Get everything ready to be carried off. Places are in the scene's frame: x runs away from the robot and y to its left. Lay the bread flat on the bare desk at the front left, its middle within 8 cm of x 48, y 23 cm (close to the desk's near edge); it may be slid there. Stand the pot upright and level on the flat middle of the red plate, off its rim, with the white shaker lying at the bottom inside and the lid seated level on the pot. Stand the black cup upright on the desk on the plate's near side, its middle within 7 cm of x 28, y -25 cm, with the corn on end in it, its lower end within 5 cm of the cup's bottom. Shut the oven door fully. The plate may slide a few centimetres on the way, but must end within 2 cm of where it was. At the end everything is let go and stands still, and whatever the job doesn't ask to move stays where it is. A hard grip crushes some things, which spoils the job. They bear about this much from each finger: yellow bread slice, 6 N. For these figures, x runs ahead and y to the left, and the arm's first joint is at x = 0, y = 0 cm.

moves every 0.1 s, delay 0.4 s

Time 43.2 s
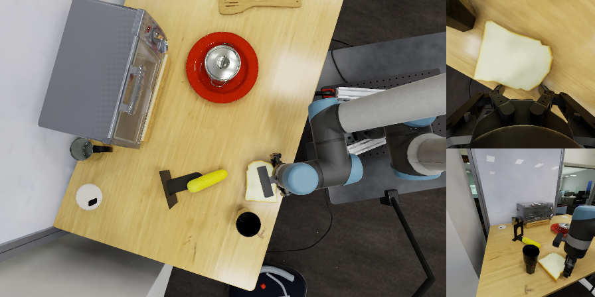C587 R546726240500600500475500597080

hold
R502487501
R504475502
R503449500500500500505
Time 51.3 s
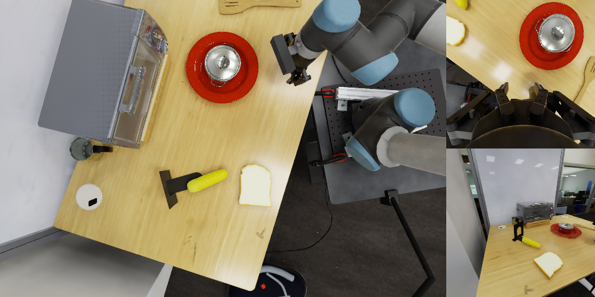C587 R546691317488599495465500594062

R463513430496499510500
R463513430496500510500
R463513430496500510500
R463513430496499510500
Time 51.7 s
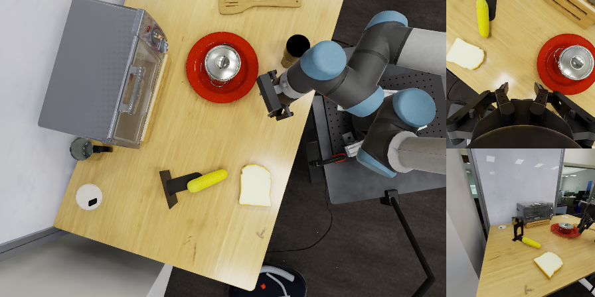C587 R533695292475596491464500593062

R464513432496499510500
R464512434496499509500
R472509449497500507500
R478506462498500505500
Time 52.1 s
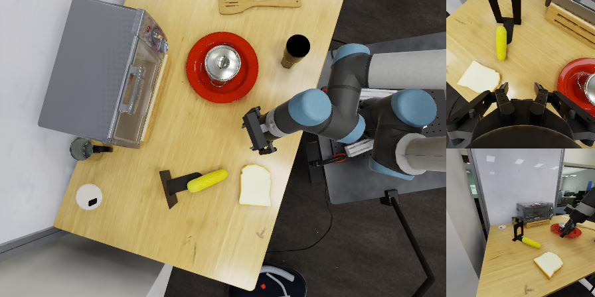C587 R519700267462592486464499593062

R489502482499500503500
R495501491
hold
hold
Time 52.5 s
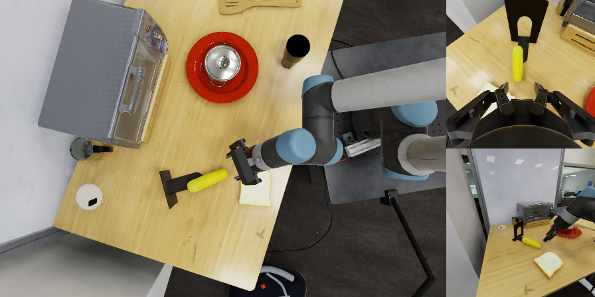C587 R508704246453586482463500593062

hold
hold
R495508498
R492517496
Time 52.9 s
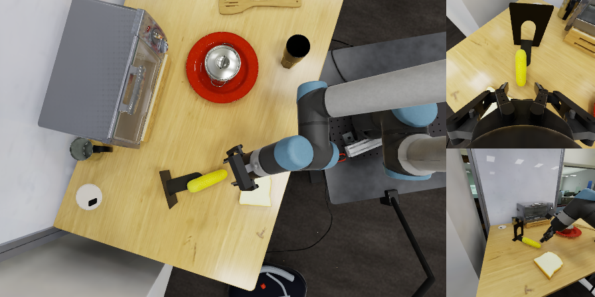C587 R506704243452585481463500593062

R488528495
R486532494
R487530495
R489525495
R492520497
R492519497
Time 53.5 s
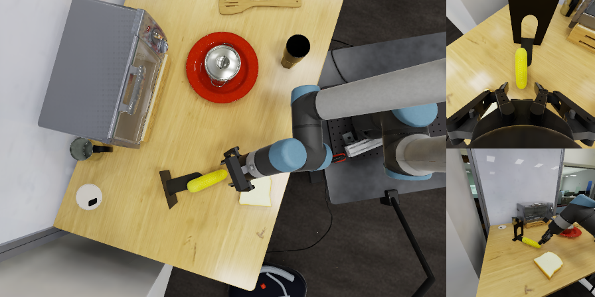C587 R504709242452585481463500593062

R495512498500499500460
R497505499500499500460
R499500499500500500460
R499500500500500500460
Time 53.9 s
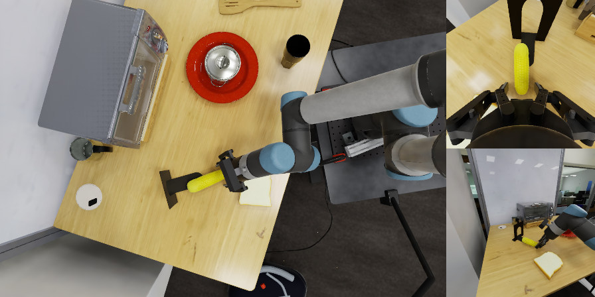C587 R500719240452585481463500593062

R499500500500500500467
R500500500500500500469
R500500500500500500469
R500500500500500500469
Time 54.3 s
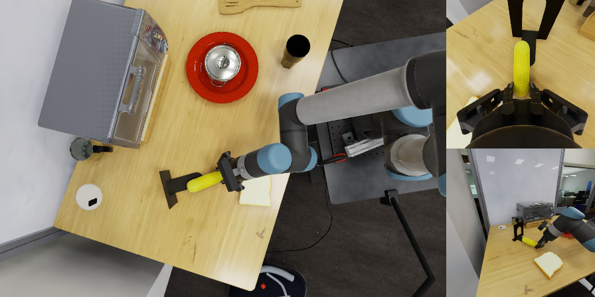C587 R499722239452585481463500593032

hold
hold
hold
R500489500
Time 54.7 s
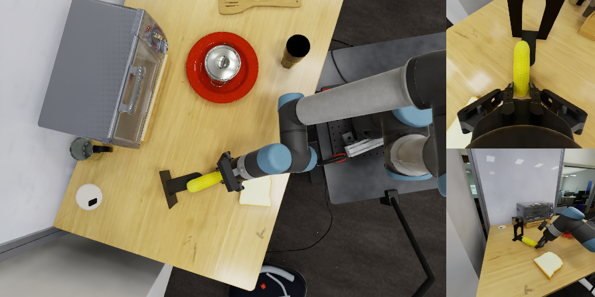C587 R499722239452585481463500593032

R500478500
R502455504
R504440508
R516439527507497493490
R526450544513494484490
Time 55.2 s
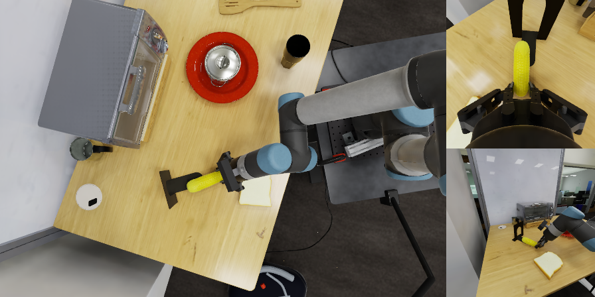C587 R499720239452586481463500593032

R535462559518491479490
R535466561518491479490
R537469562518491480490
R536469563518492480490
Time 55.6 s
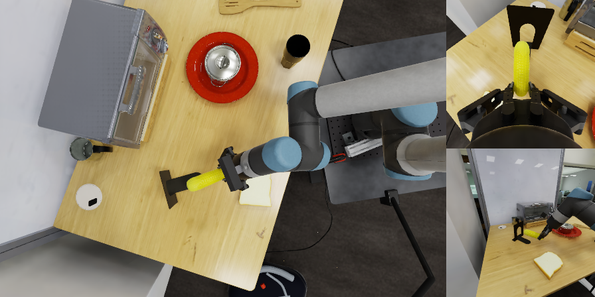C587 R502702245457589484461498592032

R537470563517492480490
R537470563517492480490
R537469563517491480490
R537469563518491480490
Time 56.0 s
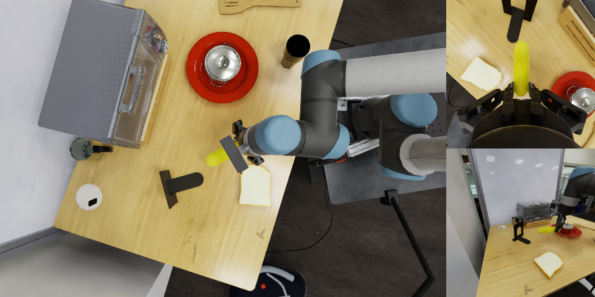C587 R516691267484599502449490585032

R537469563518491479490
R537469563518492479490
R537469563517492480490
R537469563517492480490
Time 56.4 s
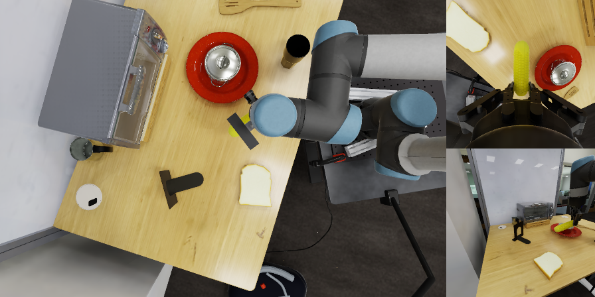C587 R529680290509597523437488577032

R537468563518492480490
R538469563518492479490
R537471561518492479490
R536474559517492479490
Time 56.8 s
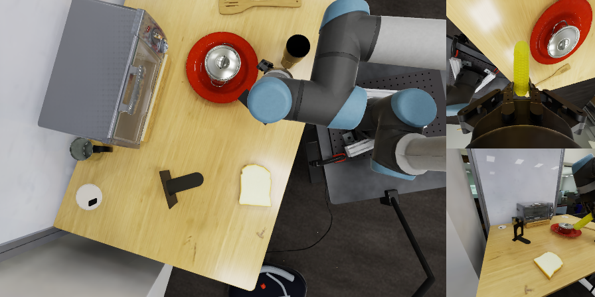C587 R543670312530584546426490567032

R524494539511494486490
R514513520505497493490
R504517504
R503507502
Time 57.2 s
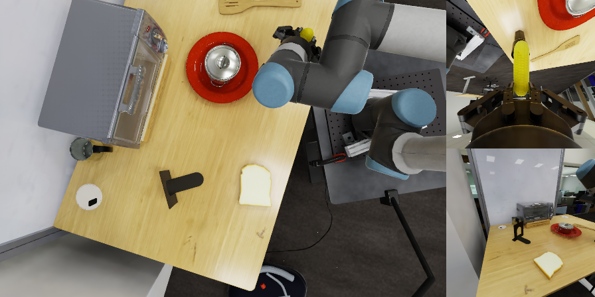C587 R556659335543561566418496557032

hold
hold
hold
hold
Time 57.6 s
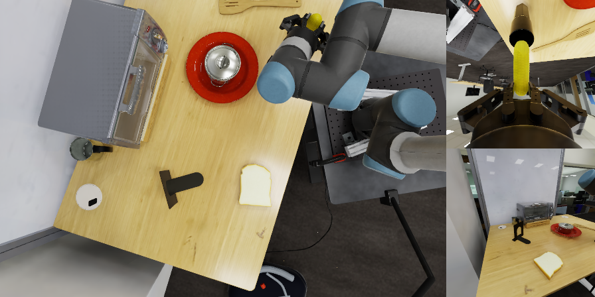C587 R560661343546552572415500553032

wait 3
R500512499
R500523499
R500539499
R500546500
R500549499
R500547500
R499536499
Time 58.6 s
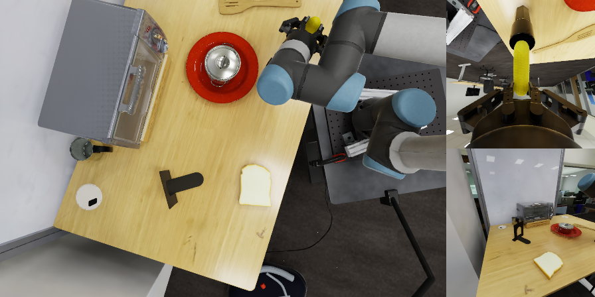C587 R561666343546552572416500554032

R499527500
R499519499
R500519500
R500512499
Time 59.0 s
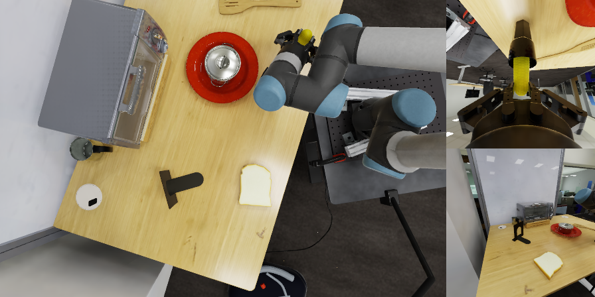C587 R561682343546552572416500554032

R500506499
R500501499500500500525
R499501500500500500525
R499501500500500500525
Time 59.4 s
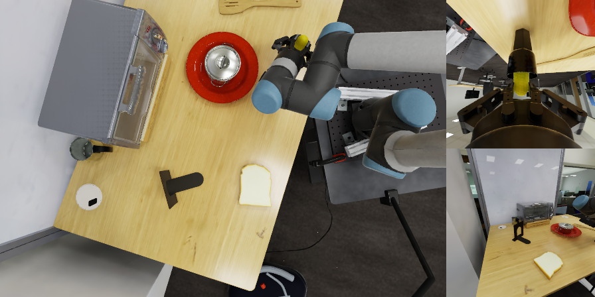C587 R561690343546552572416500554031

R499501500500500500518
R500500500500500501506
hold
hold
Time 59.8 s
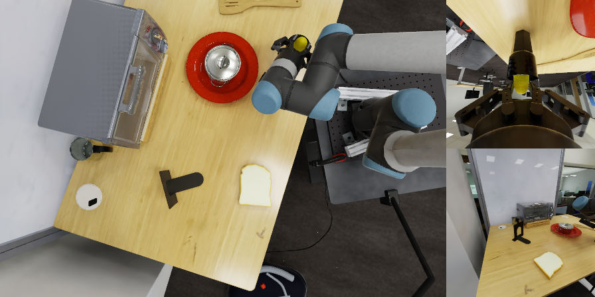C587 R561690343546552572416500554044

hold
R496489493
R491479486
R483459474500500500529
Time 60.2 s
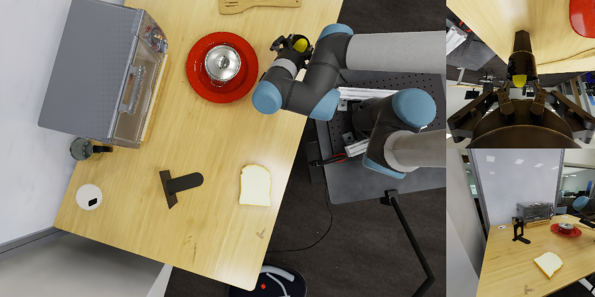C587 R561690343545552572416500553056

R478448467500500500529
R479449468500500501528
R484462476500500501516
R492481488
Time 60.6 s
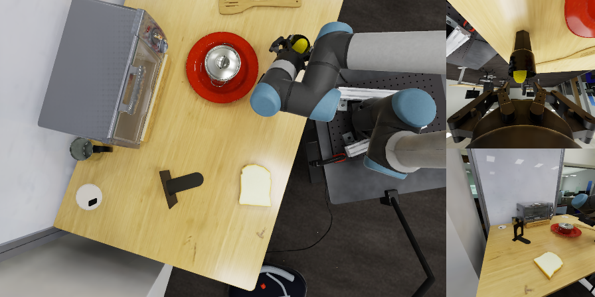C587 R559686339546552572416500554057

R496491495
hold
hold
hold
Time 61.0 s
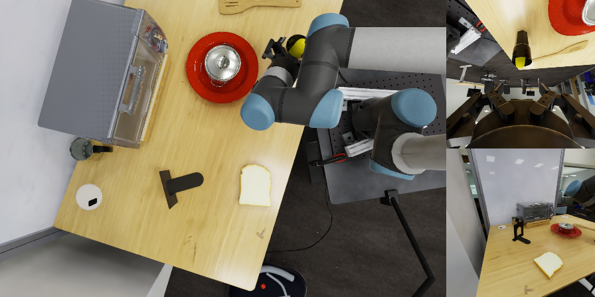C587 R552670330546552572416500554085

hold
hold
hold
hold
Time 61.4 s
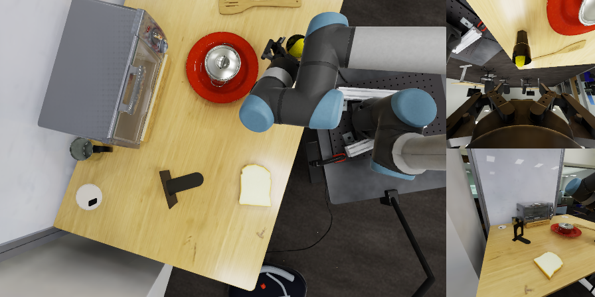C587 R552669329546552572416500554085

hold
hold
hold
hold
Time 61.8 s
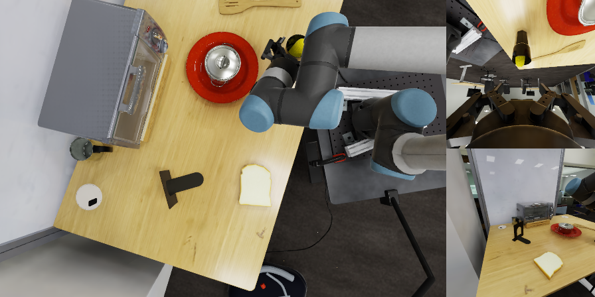C587 R552669329546552572416500554085

hold
hold
hold
hold
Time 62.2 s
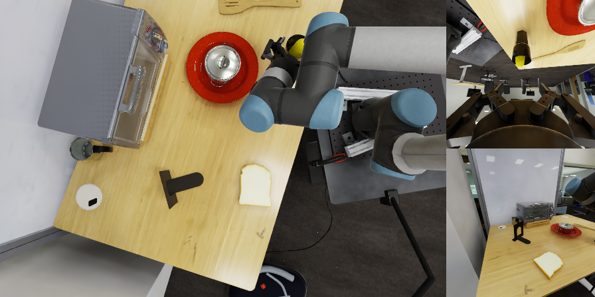C587 R552669329546552572416500554085

done
